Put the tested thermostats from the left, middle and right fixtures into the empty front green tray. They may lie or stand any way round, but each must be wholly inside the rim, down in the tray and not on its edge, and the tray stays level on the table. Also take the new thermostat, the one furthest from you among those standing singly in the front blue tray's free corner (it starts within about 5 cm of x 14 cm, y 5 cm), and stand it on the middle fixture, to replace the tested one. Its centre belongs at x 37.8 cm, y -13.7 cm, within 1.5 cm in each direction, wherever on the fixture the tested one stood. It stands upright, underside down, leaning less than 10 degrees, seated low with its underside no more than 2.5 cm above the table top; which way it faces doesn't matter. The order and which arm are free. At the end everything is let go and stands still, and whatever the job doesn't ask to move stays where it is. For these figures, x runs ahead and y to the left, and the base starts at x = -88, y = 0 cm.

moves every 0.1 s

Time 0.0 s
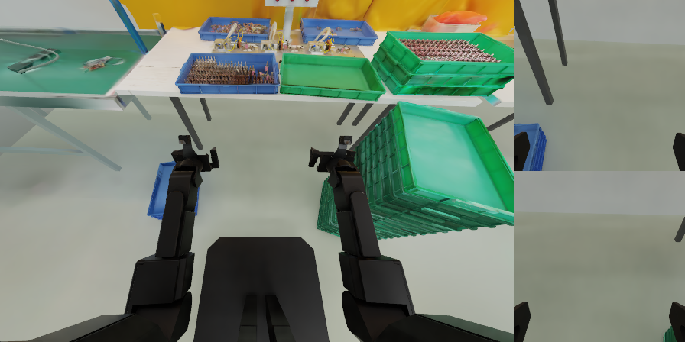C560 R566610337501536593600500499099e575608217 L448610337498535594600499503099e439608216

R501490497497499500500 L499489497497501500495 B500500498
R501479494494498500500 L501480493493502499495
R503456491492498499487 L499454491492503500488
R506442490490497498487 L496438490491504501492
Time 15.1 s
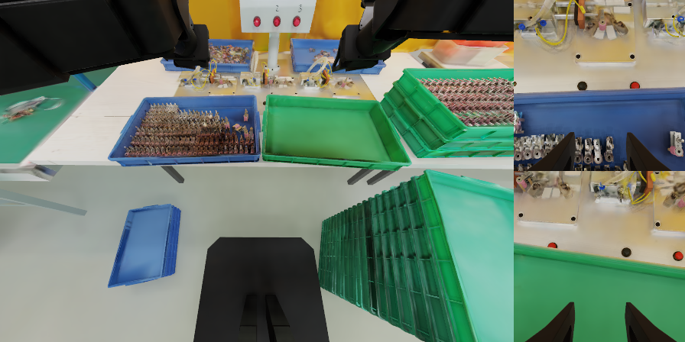C560 R559553363496579561600501506035e615495288 L462554366500577564600500499035e402510297

B520496498
B520496498
B520496499
B520496499
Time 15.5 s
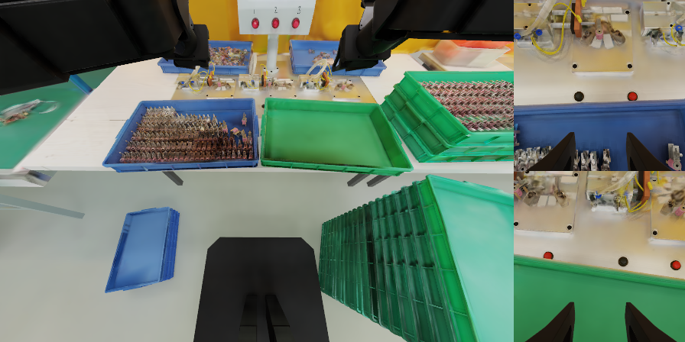C560 R558555363496579561600501506035e615496289 L461555366500577564600500500035e401511296

B520496499
B520496499
B520496499
B520496498
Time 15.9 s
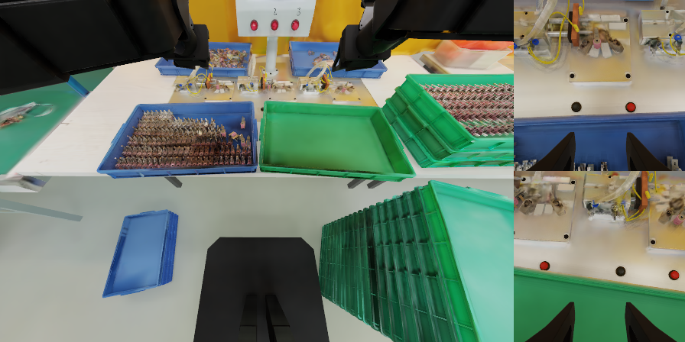C560 R556553362496579561600501506035e612495288 L459554366500577564600500499035e399510296

B520496499
B520496499
B520496499
B520496499
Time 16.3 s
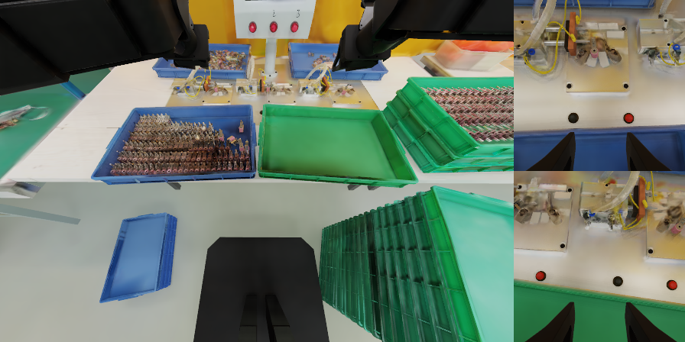C560 R559552362495579561600501506035e616494288 L462553364500577564600500500035e402509295

B520496498
B520496498
B520496498
B520496499
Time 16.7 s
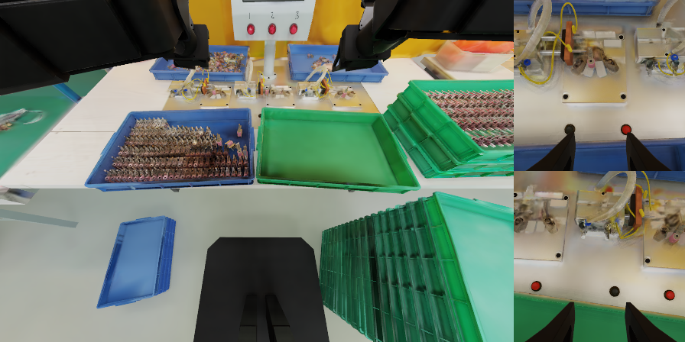C560 R564551361495579561600501507035e621493287 L467552363500577564600500500035e407508293

B515496499
B510497499
B506498500
hold
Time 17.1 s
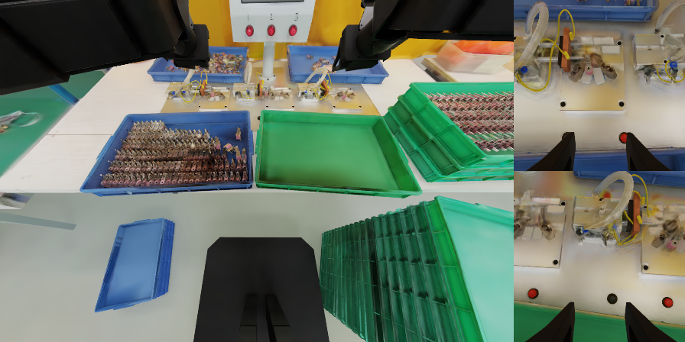C560 R555555365495579561600501507035e612497291 L458556367500577564600500500035e398512297

hold
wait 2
R492505506501496500500 L499504503
R485509511501493500500 L498508507
R479517516500491499500 L497514511499498500500
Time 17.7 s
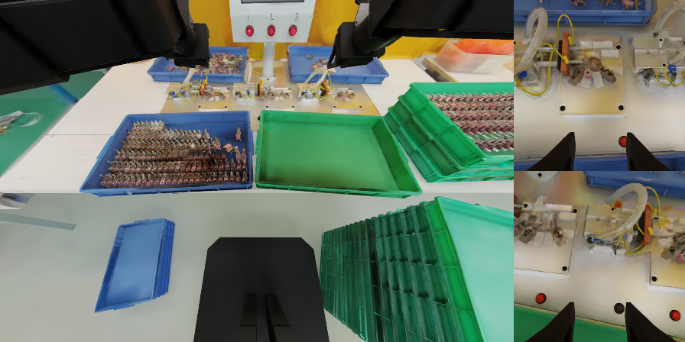C560 R550555368490577563599501515035e610497292 L457556368500576565600500500035e398512297

R475525517499489499500 L496519515499497499500
R479528516498490499500 L499521514499498499500
R480526517498490499505 L499522514499498500500
R479524519499490499505 L498520517499497500500
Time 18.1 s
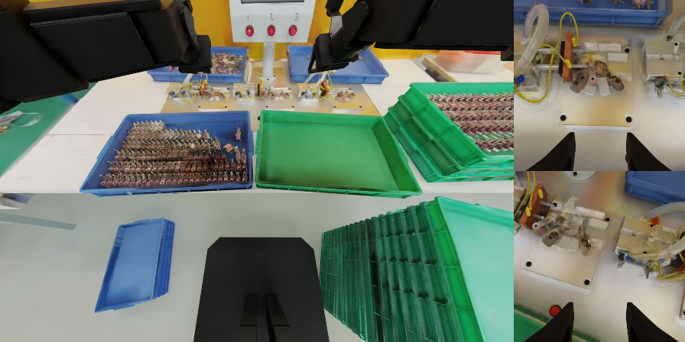C560 R540561375479577560595501532038e604501298 L456563374498576565600500503035e400516299

R479525518499491500500 L499521516499497499500
R478527517499490500500 L498522517499497499495
R479527519499490499500 L497523517499497500495
R480525519499491499500 L497522517
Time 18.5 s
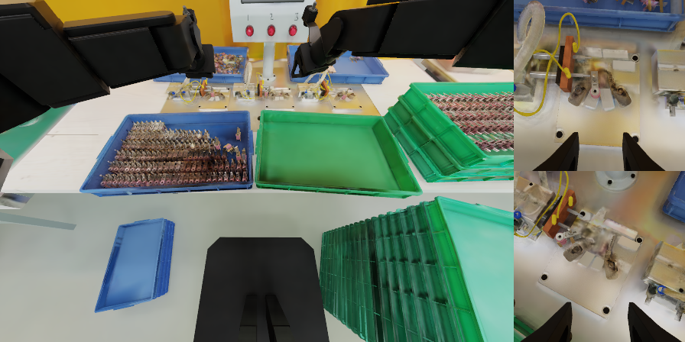C560 R529567381469577556588501548039e596505304 L455569380496576564600500506030e403521301

R479525519500491499507 L498521516500498500500
R480527520500490499507 L497521516
R481527519499491500500 L498521515499497499500
R484525517499493500500 L498518512499497499500
